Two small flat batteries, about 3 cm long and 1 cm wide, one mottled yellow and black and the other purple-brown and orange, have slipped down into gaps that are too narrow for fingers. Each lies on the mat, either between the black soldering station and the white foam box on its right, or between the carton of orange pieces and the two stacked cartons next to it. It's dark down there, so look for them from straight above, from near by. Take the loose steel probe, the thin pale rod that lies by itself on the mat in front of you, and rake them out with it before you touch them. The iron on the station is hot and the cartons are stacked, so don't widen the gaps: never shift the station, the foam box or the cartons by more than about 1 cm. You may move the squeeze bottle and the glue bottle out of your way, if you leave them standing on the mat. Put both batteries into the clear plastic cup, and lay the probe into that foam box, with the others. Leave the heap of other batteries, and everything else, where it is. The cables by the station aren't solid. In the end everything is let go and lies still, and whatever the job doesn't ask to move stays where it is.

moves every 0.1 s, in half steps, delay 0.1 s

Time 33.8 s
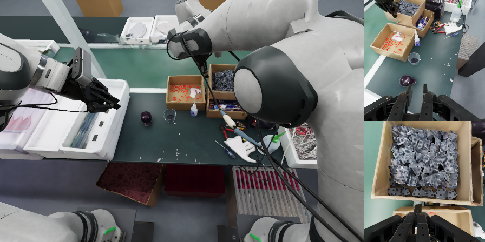C558 R527645405531595498497499400003e543542298 L439611337555582516529500404025e403508217

hold
hold
hold
hold
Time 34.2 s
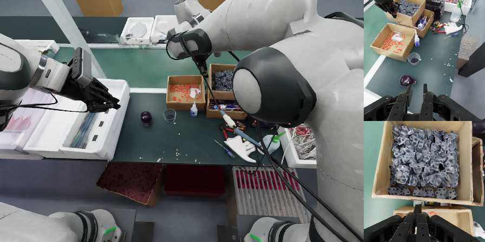C558 R526645405532595498497499400003e543542298 L439611337555582516529500404025e403508217

hold
R501496496
R500492490
R500492490
R500492490
R500492490
R502492489
R502492489
R502492489
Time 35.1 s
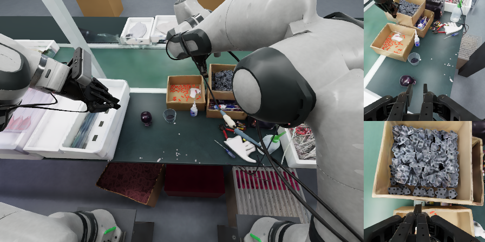C558 R526645405532595499497500400003e543542298 L439611337555582516529500404025e403508217

R503492487
R503492487
R503492487
R504492491
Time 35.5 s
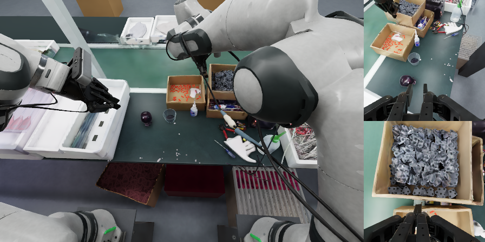C558 R526644404531595499497500400003e544541298 L439611337555582516529500404025e403508217

R503494493
hold
hold
hold
